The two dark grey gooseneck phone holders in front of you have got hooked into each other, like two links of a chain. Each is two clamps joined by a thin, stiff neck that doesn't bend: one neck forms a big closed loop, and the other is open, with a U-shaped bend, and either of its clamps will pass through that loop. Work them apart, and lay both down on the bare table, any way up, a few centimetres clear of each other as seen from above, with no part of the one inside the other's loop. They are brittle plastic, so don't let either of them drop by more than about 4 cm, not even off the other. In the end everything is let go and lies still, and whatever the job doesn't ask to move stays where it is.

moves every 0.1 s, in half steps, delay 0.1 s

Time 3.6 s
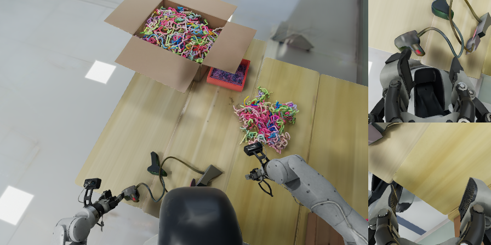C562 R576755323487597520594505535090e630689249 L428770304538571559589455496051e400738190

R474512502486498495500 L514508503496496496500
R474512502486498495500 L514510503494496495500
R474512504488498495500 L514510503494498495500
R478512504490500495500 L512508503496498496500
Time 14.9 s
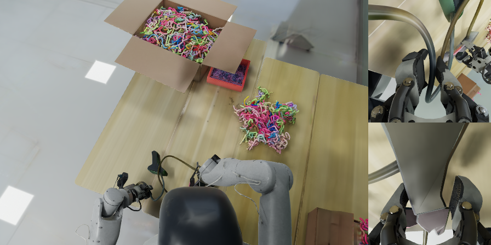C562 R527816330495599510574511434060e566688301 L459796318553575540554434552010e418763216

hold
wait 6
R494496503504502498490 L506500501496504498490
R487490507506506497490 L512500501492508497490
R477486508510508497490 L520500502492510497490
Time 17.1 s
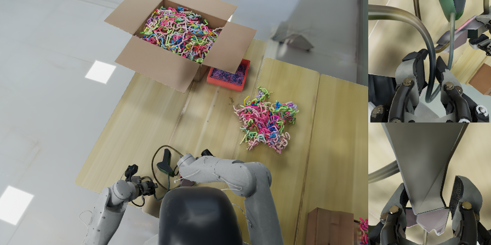C562 R518812337520597514563498422060e550691301 L464794320552578534573438529010e406760226

R510516499490496495490 L479496512522498496490
R508510499494498497490 L486500505512498499490
R510508501496498498490 L486504505508496501490
R512508497494496497490 L481502512512496499490
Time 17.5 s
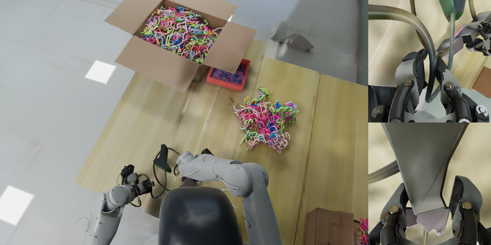C562 R520813337522597509565493424060e549694301 L461793322552573544572435522010e408760220

R512508497494496497490 L479504512512494499490
R514506497494496499490 L477508510510492501490
R516506497494496499490 L477510510508492503490
R518506498496498500490 L475510512506492503490
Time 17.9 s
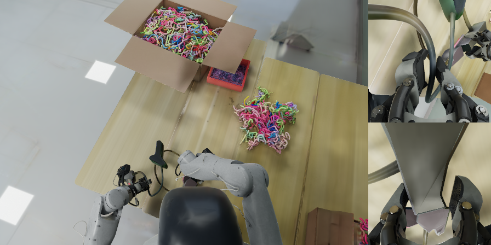C562 R522814337522597506567489427060e549694301 L456794325549569553572434520010e409760217

R512504499e492492497 L483506509504496500490
R512504497496498502490e492490497 L483508509504494502490
R514500499496496502490 L479512512504492502490
R516500499498496502490 L477514512504492502490
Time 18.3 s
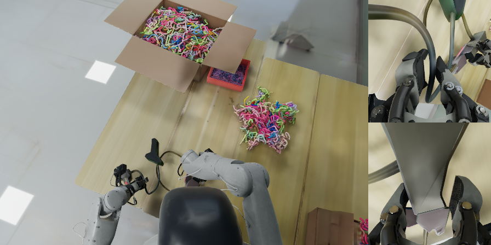C562 R524815336521598504568488428060e550693301 L452795328546568557572434521010e410760216

R514500499 L483510509502494502490
R512500499498498504490 L485512507502494502490
R512500499495496506490 L481514510502492504490
R516498499497498506490e502486498 L477518512502492504490
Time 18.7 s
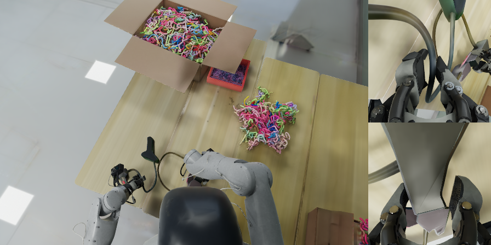C562 R526815336518598502570488430060e552692302 L449797330541568560573436523010e411760215

R512498499e492486497 L485512509
R514500499498496502490 L485514509500496502490
R510502497498496504490 L483516513500494504490
R514502499498498504490 L481518512499492506490
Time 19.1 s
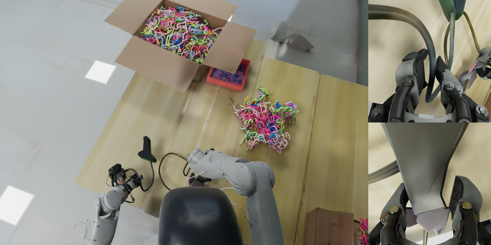C562 R529815335515599501572489431060e553690301 L445800332537569562574437526010e411761216

R510502501498498504490 L487514509500494504490
R510504501500498504490 L491516505
R508506499500498504490e496494498 L491518507500498502490
R510506497498500504490e494494499 L491518507500496502490
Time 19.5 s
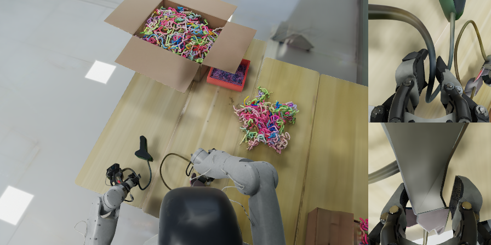C562 R530815335512599500573491432060e555690302 L442803334533570563574439528010e412761216

R510506501500498502490 L493516505
R508506501500498502490 L494516503500498502490
R506506499 L493514505
R504508498500500502490 L498514504500498502490
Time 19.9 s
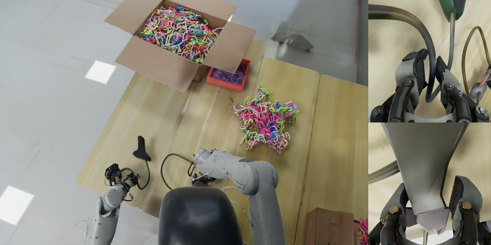C562 R531816335510599500574492433060e555690302 L440806335531571564575441529010e412761217

R504510498 L500514502
R504512496498498502490 L502514500
R502512496 L500512502
R502510500 L500510502
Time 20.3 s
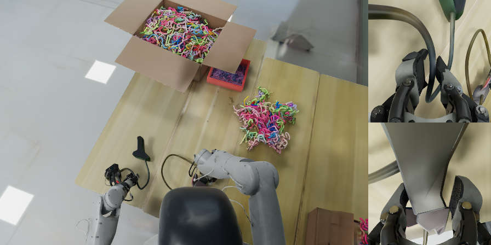C562 R532817335509600499574492433060e555691302 L439808335530571564575441530010e412762217

R504508500 L502510502500498500490
R504508498e490502499 L502510500
R502510498e490502499 L502510500
R502506500 L500508500
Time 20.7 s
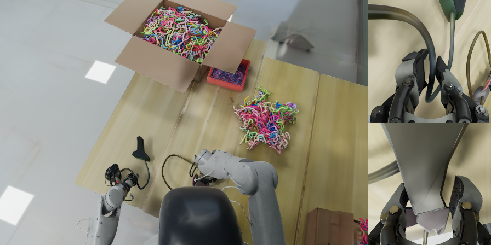C562 R532819335509600499574493433060e555691302 L439809336529571564575441531010e413762218

R500508500 L502510500
R500510498500500502490 L502512498
R500510498 L502514498
R502510500 L502516496
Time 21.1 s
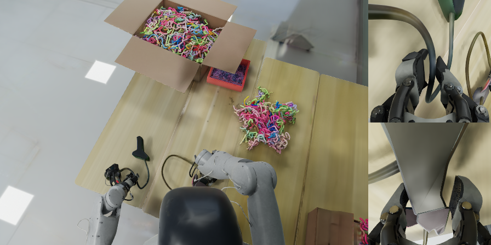C562 R532820335508600499574493433060e554692302 L439810336529570565575441530011e413762218

R502512500 L500518496
R502512498 L501518494
R502508498 L501514494
R502504500 L503512494
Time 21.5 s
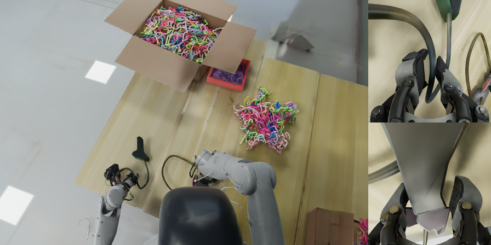C562 R532821335508600499574493433060e555693302 L439811337529570565575441530011e413762218

L503510494
L503510494
L503508494
L502506496
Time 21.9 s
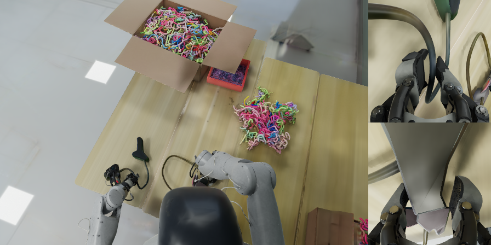C562 R532821335508600499574493433060e555693302 L439811337529570565575441530011e413762218

L502504496
L502504496
R500500500500500500526 L502504496498500502535
R500500500500500500526 L502504496498500502535
R500500500500500500521 L500500500500500500527
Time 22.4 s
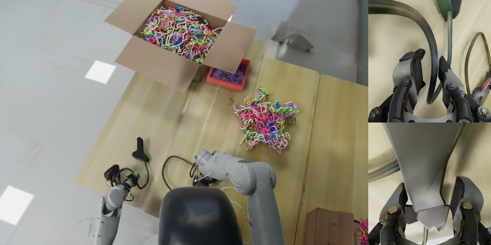C562 R532822335508600499574493433071e555694302 L439813336529571564575442531027e414762218

R500500500500500500505 L498496504502500500508
L498496504
L498496502
hold
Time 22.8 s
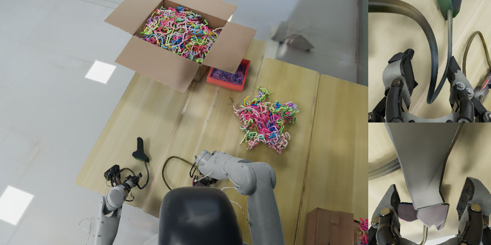C562 R532822335508600499574493433084e555692302 L439812336529571564575442531044e413762217

R498478500 L493482487
R498454500 L486466475
R498430502 L479450464
R498418500 L477440460
R500414500 L475434462
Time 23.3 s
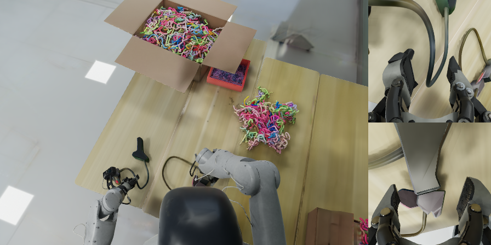C562 R532810334509600499574493433084e556684300 L436803329529571564575441531044e411759212

R504414500 L477432466
R506426499 L480440474
R506438499 L483448482
R502464498 L491472491
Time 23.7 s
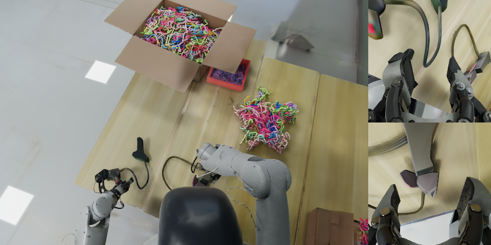C562 R533796334509600499574493434084e558673297 L432791324529571564575441531044e408755207

R500486500 L496490498
R498498496
hold
hold
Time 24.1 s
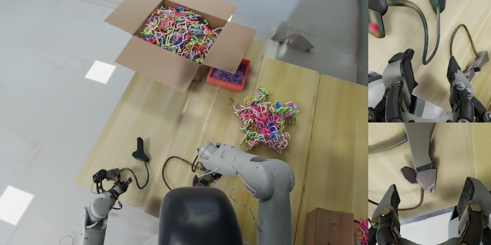C562 R534794333508600499574493433084e559671296 L432790324529571564575442531044e407755206

hold
hold
hold
hold
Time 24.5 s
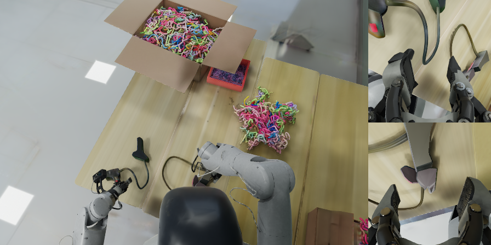C562 R533794333508600499574493433084e559671296 L432790324529571564575442531044e407755206

hold
hold
hold
hold
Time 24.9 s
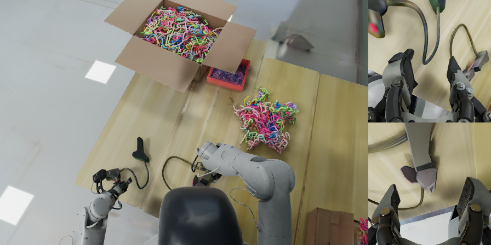C562 R533794333508600499574493433084e559671296 L432790324529571564575442531044e407755206

hold
hold
hold
hold
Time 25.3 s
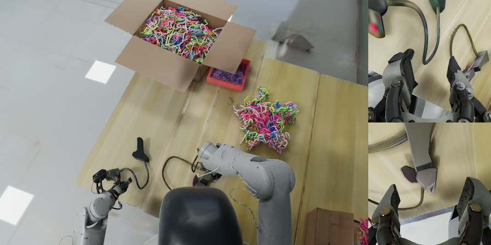C562 R533794333508600499574493433084e559671296 L432790324529571564575442531044e407755206

done
